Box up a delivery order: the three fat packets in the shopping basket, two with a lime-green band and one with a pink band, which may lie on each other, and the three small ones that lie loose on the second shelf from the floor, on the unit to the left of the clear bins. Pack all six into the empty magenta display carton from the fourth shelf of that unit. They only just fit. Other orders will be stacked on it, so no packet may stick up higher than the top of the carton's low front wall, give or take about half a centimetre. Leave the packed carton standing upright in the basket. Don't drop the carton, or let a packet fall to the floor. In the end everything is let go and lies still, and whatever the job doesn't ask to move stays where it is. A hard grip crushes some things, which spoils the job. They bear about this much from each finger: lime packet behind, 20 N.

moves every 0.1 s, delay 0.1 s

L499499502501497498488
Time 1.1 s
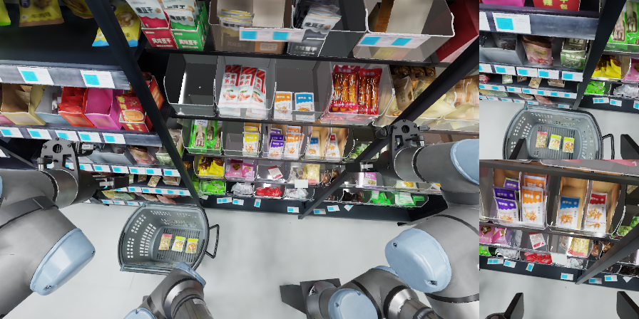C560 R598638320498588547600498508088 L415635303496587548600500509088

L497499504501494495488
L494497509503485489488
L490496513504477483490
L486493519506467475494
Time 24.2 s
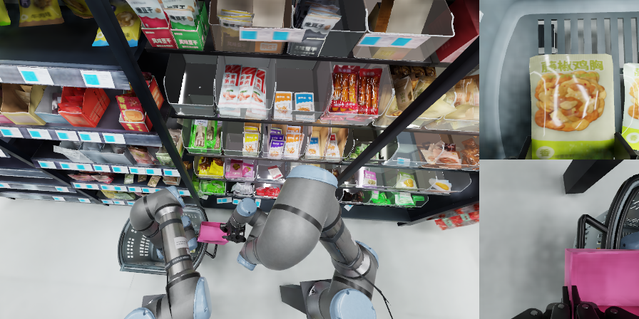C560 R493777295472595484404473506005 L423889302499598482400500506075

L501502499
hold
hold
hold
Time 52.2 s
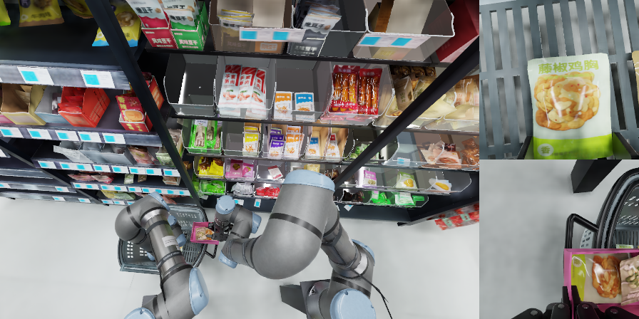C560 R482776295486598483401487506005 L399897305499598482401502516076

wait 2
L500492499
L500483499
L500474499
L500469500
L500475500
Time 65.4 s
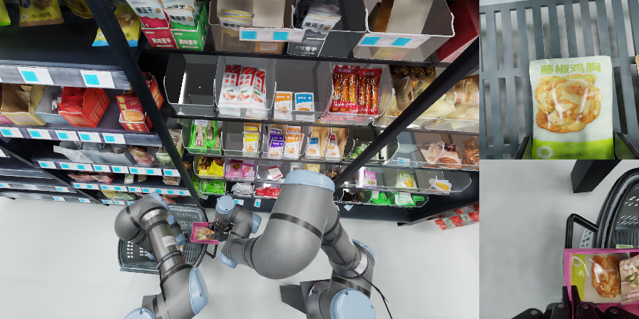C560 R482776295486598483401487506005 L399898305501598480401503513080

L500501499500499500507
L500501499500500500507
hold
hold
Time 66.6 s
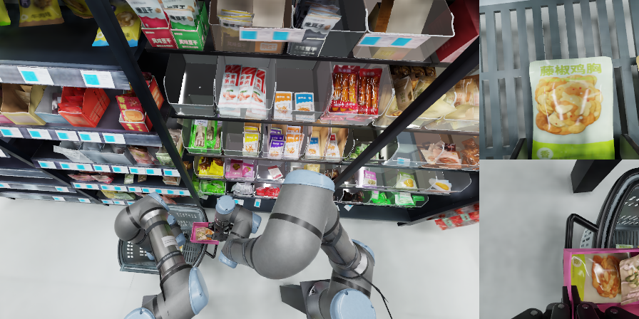C560 R482776295486598483401487506005 L399898304501598480401503513087

hold
L500495500500500500495
L500490500
L500482500
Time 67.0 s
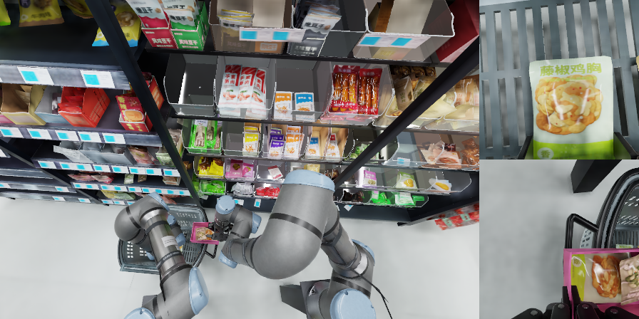C560 R482776295486598483401487506005 L399898304501598479401503513076

L500475501
L499474501
L500475501
L500481501
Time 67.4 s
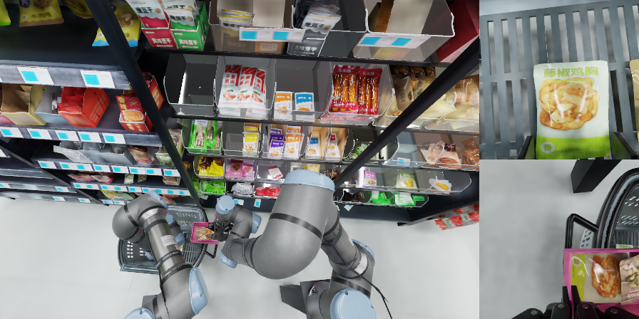C560 R482776295486598483401487506005 L399893304501598479401503513076

L500487501
L500492501
L499496501
L499498501
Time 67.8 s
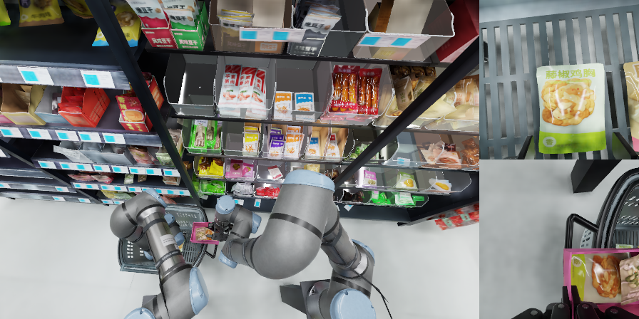C560 R482776295486598483401487506005 L399890304501598479401503513076

hold
hold
hold
hold
L500501500500500499510
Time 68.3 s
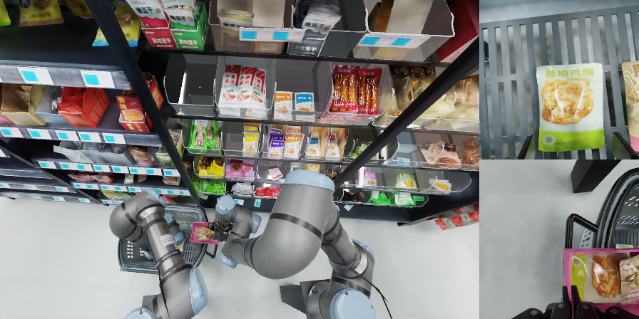C560 R482776295486598483401487506005 L399889304501598480401503513076

L500501500500500499510
L500506499501500500510
L501512499502500500510
L501520498502500501505
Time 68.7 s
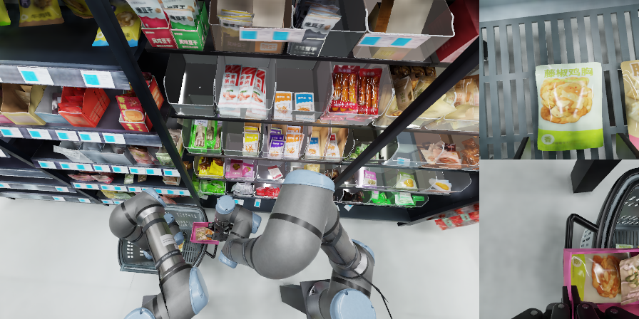C560 R482776295486598483401487506005 L399890304501598480401504513086

L501526498503500501500
L501526499
L501524499
L501517499
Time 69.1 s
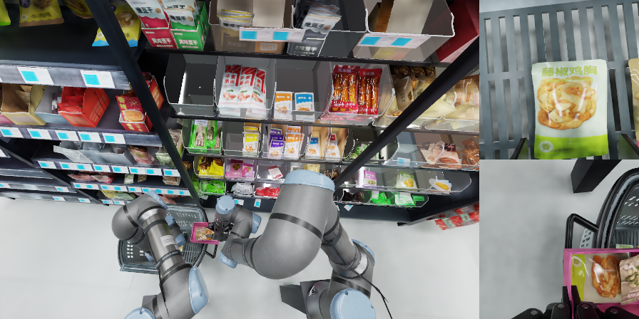C560 R482776295486598483401487506005 L399896304500598482401503513086

L501511499
L501506499
L501503499
hold
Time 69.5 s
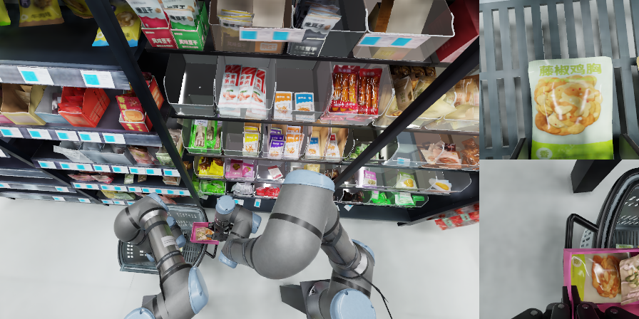C560 R482776295486598483401487506005 L399899304500598483401502513086

hold
hold
L500499500500500500495
L500499500500500500495
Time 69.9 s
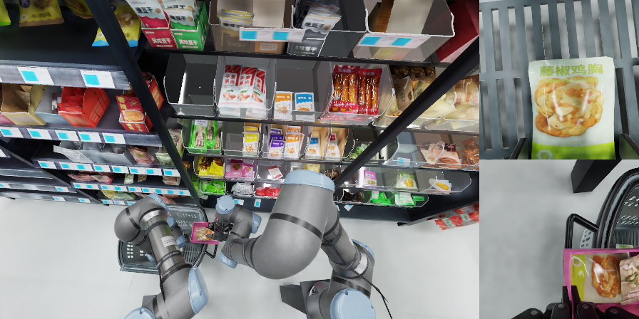C560 R482776295486598483401487506005 L399899304500598483401502513086

L500499500500500500495
hold
hold
hold
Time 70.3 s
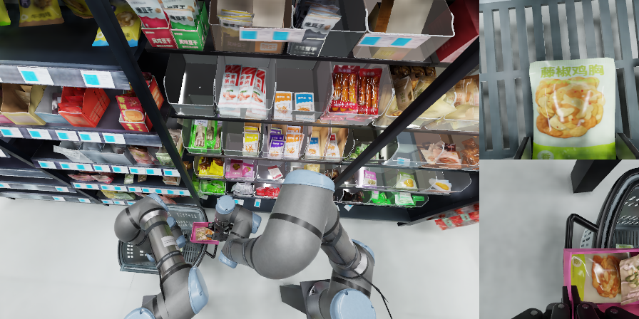C560 R482776295486598483401487506005 L399899304500598483401502513081

L499499501
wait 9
L500500500500500500495
L500500500500500500495
L500500500500500500495
hold
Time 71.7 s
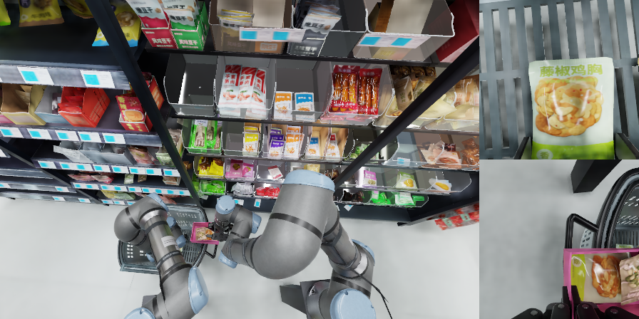C560 R482776295486598483401487506005 L399899304500598483401502513078

hold
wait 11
L500493500
L500485500
L500479500
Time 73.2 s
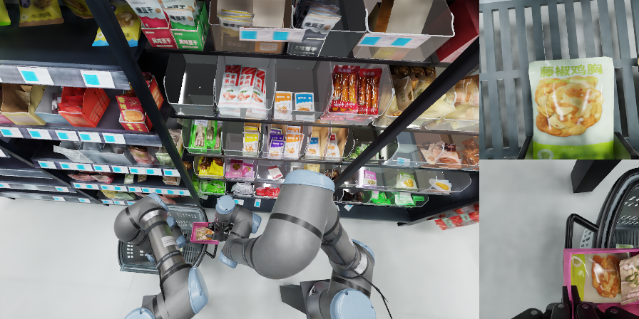C560 R482776295486598483401487506005 L399898304500598483401502513076

L500475501
L500478501
L500483501
L500488500500500500464
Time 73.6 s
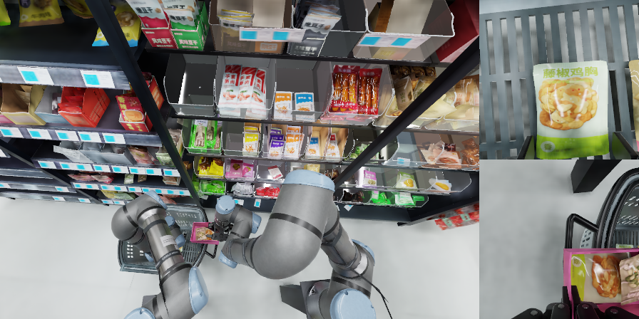C560 R482776295486598483401487506005 L399893304500598483401502513076

L500491500500500500464
L500493500500500500509
L500494500500500500509
L500496501500500500519
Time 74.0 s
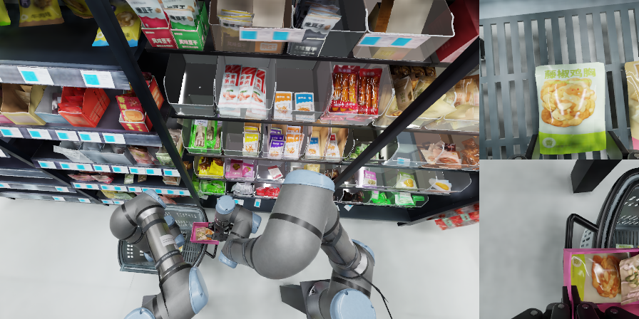C560 R482776295486598483401487506005 L399891304500598483401502513051

L500497501500500500534
L500498501500500500532
L500499501500500500517
hold
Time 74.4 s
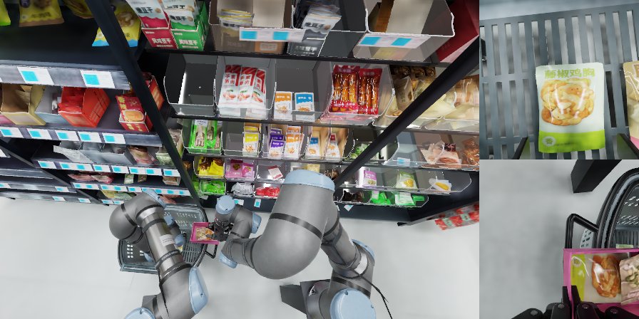C560 R482776295486598483401487506005 L399890304500598483401502513085

hold
hold
L500500500500500500460
L500500500500500500460
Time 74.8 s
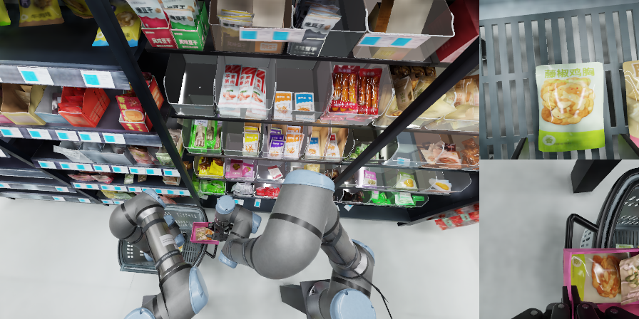C560 R482776295486598483401487506005 L399890304500598483401502513085

L500500499500500500460
hold
L500500500500500500460
L500500500500500500460
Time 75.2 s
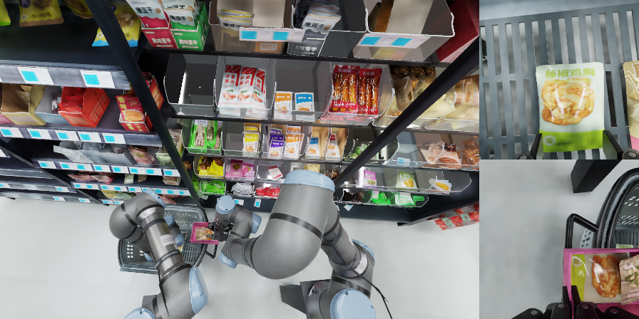C560 R482776295486598483401487506005 L399890304500598483401502513045

L500500500500500500460
L500500500500500500460
L500500500500500500461
L500500500500500500473
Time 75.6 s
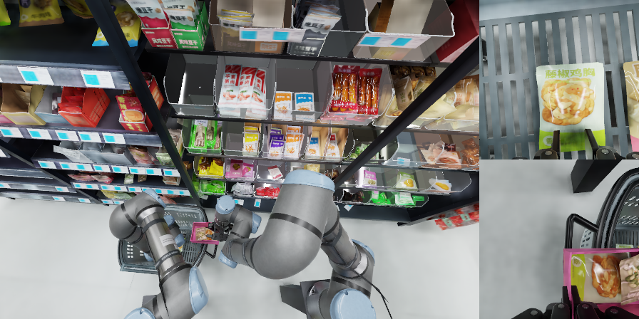C560 R482776295486598483401487506005 L399890304500598483401502513012

L500500500500500500488
L500500500500500500495
hold
hold
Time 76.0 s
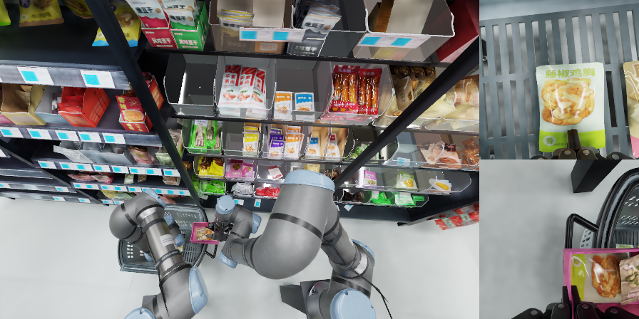C560 R482776295486598483401487506005 L399890304500598483401502513000

hold
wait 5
L500500500500500500540
L500500500500500500540
L500500500500500500540
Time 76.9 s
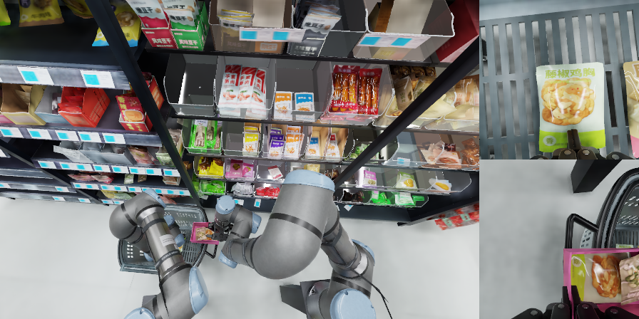C560 R482776295486598483401487506005 L399890304500598483401502513000

L500500500500500500540
L500500500500500500540
L500500500500500500540
L500500500500500500540
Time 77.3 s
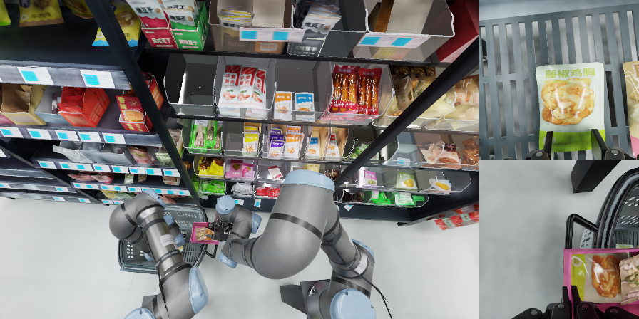C560 R482776295486598483401487506005 L399890304500598483401502513040

L500500500500500500540
L500500500500500500539
L500500500500500500527
L500500500500500500512
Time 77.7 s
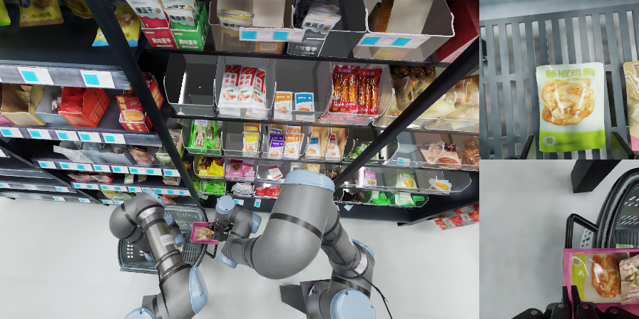C560 R482776295486598483401487506005 L399890304500598483401502513080

L500500500500500500505
hold
hold
hold
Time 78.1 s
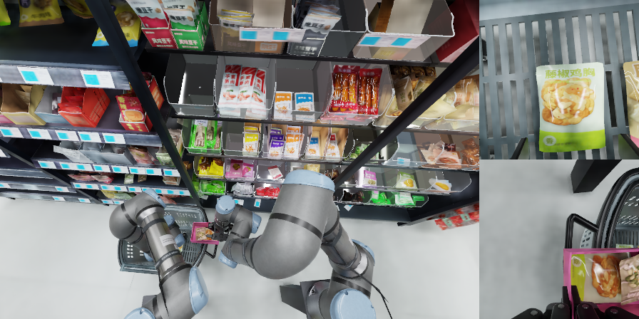C560 R482776295486598483401487506005 L399890304500598483401502513085

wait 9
L500500500500500500495
L500500500500500500495
L500500500500500500495
hold
hold
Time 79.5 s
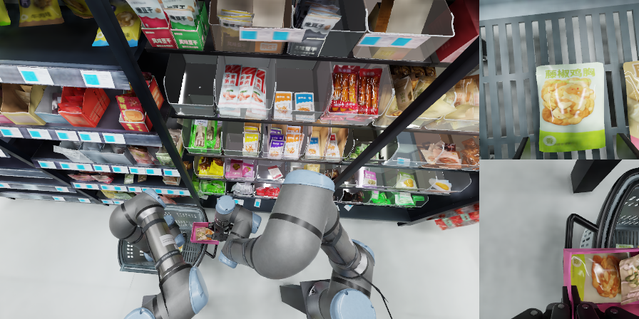C560 R482776295486598483401487506005 L399890304500598483401502513080

hold
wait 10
L500500500500500500508
L500500500500500500508
L500500500500500500508
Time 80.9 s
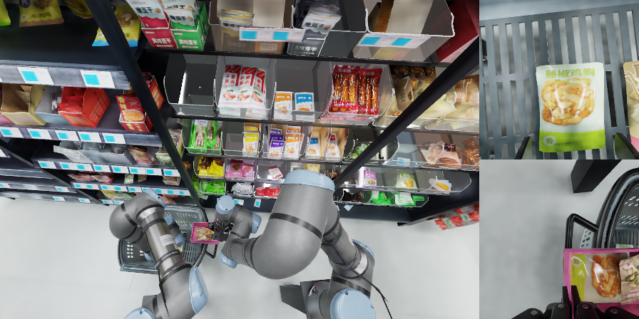C560 R482776295486598483401487506005 L399890304500598483401502513080

L500500500500500500508
hold
hold
hold
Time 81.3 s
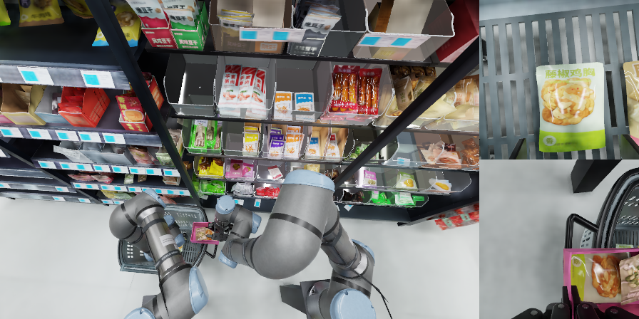C560 R482776295486598483401487506005 L399890304500598483401502513088

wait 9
L499505500
L499510501
L499519501499500500500
L500526500
L501526499
L501524499
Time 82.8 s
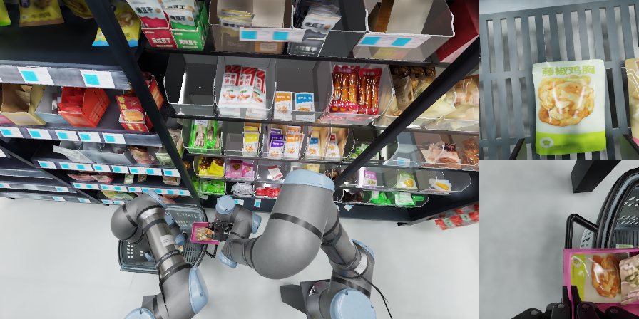C560 R482776295486598483401487506005 L399894305500598482401503513088

L501518499
L501512499
L501507499499500501488
L501504499499500501488
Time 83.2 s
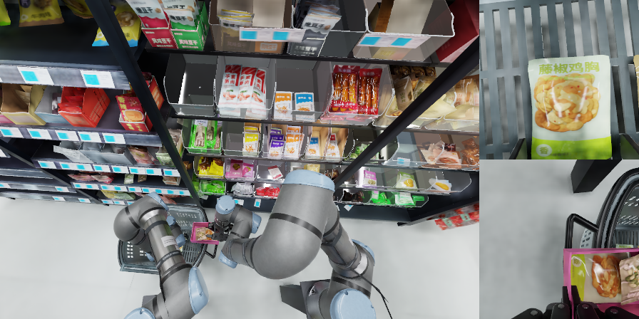C560 R482776295486598483401487506005 L399898305500598482401503513088

L501502498500500501488
L501501498
L500501499500500500495
L500500499
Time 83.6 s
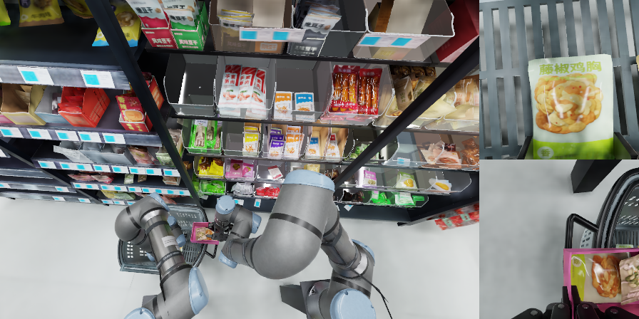C560 R482776295486598483401487506005 L399899304499598482401502513076

hold
hold
hold
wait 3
L499499502
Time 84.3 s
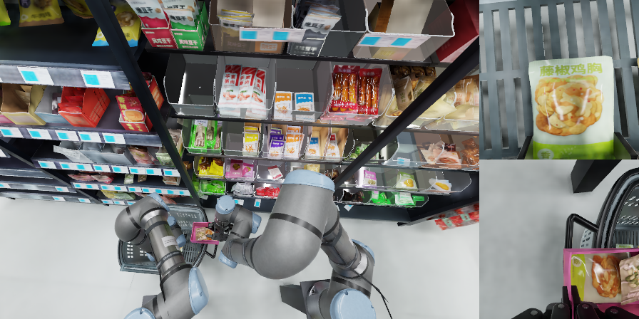C560 R482776295486598483401487506005 L399899304500598481401502513076

L498499502
L497499502
L498500502
L498500501
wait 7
L501500500
L502500500
L504500500
L505500500
L504500499
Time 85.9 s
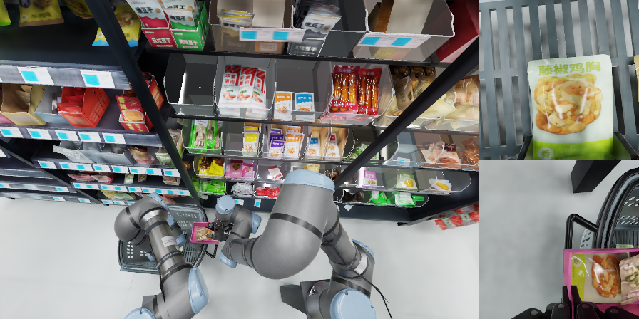C560 R482776295486598483401487506005 L398899305499598482401502513076

L503500499
L502500499
L502500499
L502500499
L502500499
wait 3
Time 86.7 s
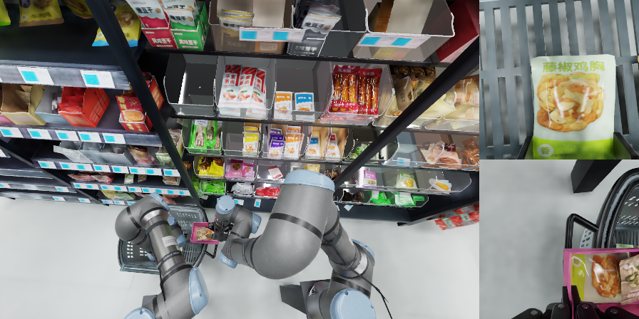C560 R482776295486598483401487506005 L399899304499598482401502513076

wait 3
L498500500
L497500500
L497500499
L497500499
L498500500
hold
hold
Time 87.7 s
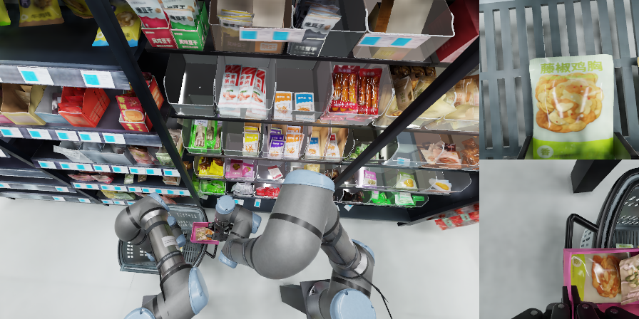C560 R482776295486598483401487506005 L399899304500598481401502513076

hold
L499500500500500500506
L499500500500500500506
L499500500500500500506
L499500500500500500506
hold
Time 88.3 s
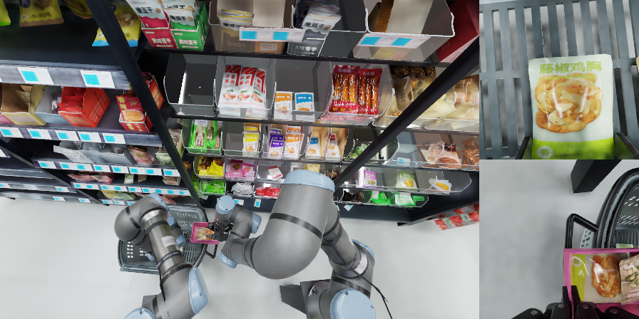C560 R482776295486598483401487506005 L399899304500598481401502513082

hold
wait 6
L501500500500500500493
L501500500500500500493
L501500500500500500493
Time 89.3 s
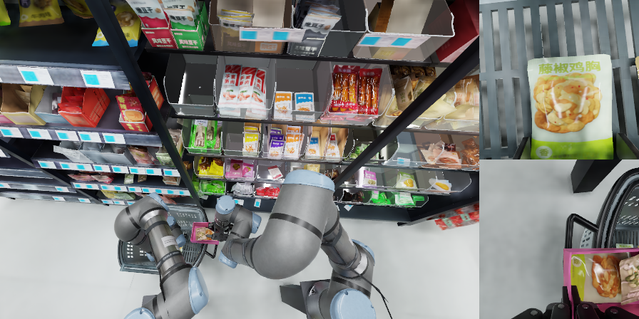C560 R482776295486598483401487506005 L399899304500598481401502513082

hold
hold
hold
hold
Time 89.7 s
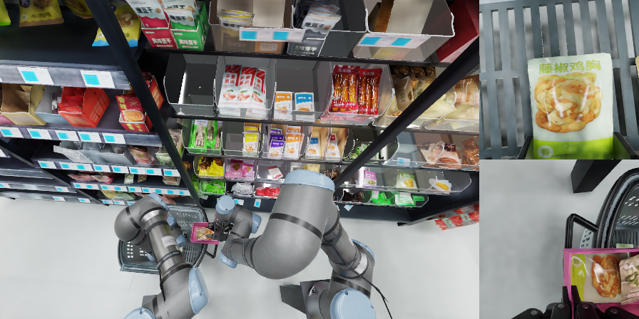C560 R482776295486598483401487506005 L399899304500598481401502513075

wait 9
L500495500
L500491500
L499483500
L499476501
L499475501
L499475501
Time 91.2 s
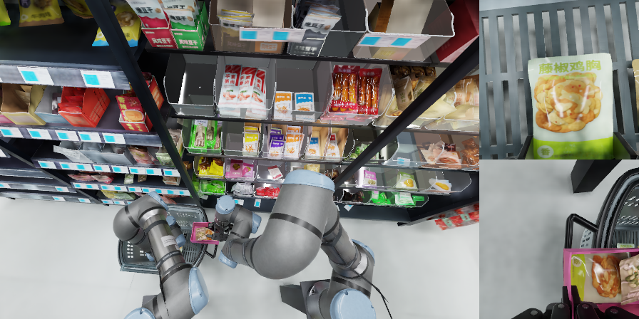C560 R482776295486598483401487506005 L399894304500598481401502513075

L499481501
L499488501
L499493501
L499496501
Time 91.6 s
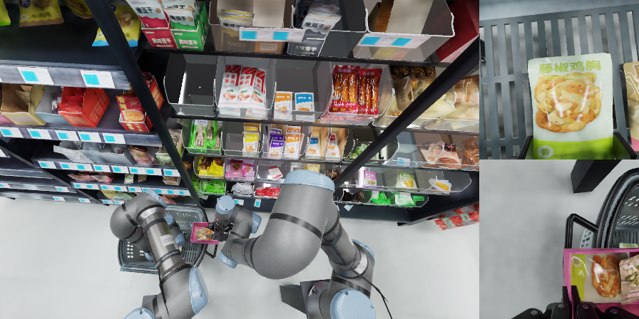C560 R482776295486598483401487506005 L399890304500598481401502513075

L499498501
L499499501
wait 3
L499493501
L499485501
L500465500
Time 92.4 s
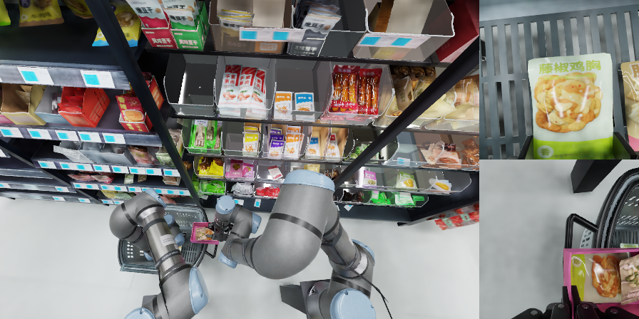C560 R482776295486598483401487506005 L399889304500598482401502513075

L500447500
L500424499
L501408499
L501396499502503498500
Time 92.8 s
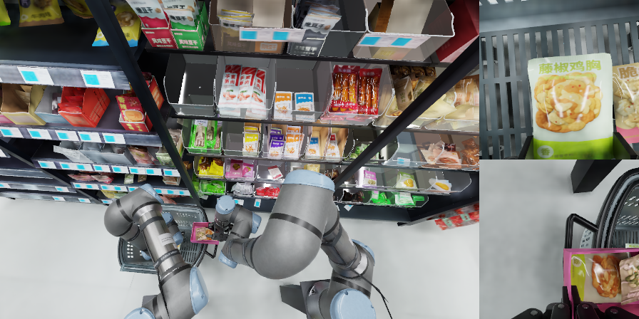C560 R482776295486598483401487506005 L398875305500598482401502513075

L502390499504506496500
L504387499508513491500
L506385499512518487500
L507385499515524483500
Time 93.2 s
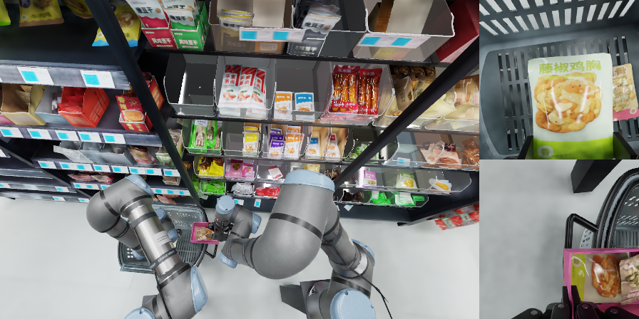C560 R482776295486598483401487506005 L399849305503599486402506520075

L508384500518527480500
L508384500519529479500
L509384499520530478500
L509384499520530478500
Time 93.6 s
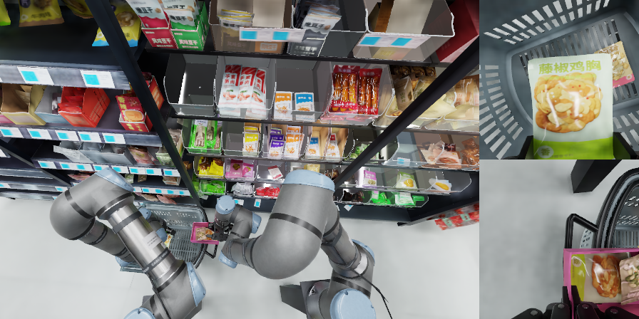C560 R482776295486598483401487506005 L400820305518598498411517543075

L510383499520531478500
L510383499520531478500
L510383499521531478500
L513383498521531477500
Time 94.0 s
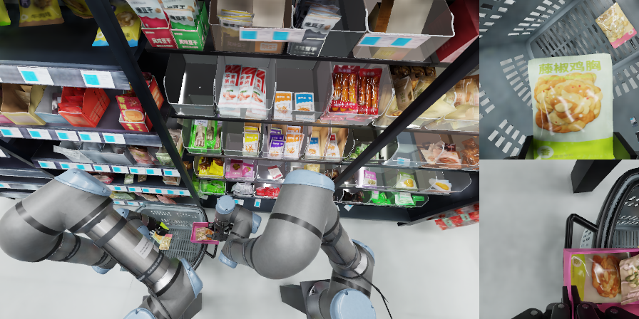C560 R482776295486598483401487506005 L402792305537593507430523567075

L516383497521532476500
L530388495522533475500
L542393493523534475500
L563412490523534475500
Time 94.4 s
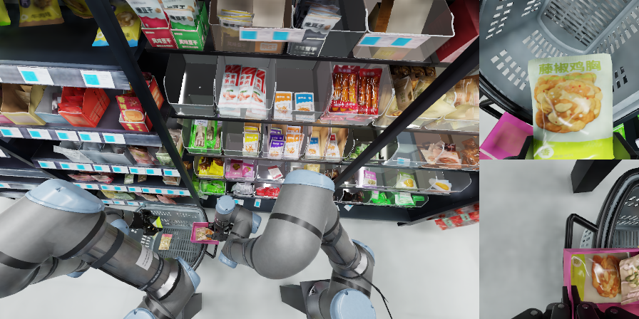C560 R482776295486598483401487506005 L407765304557582509456521587075

L581429486522533476500
L595454484520530478500
L605473481518527480500
L604487481515523482500
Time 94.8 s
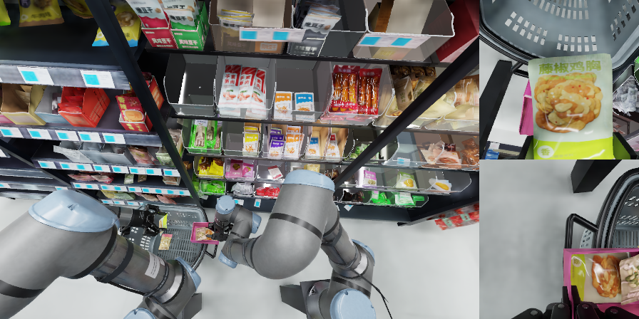C560 R482776295486598483401487506005 L427749301573568505484509598075

L599495481513520484500
L580499484510516488500
L563501487507512491500
L541501491505508494500
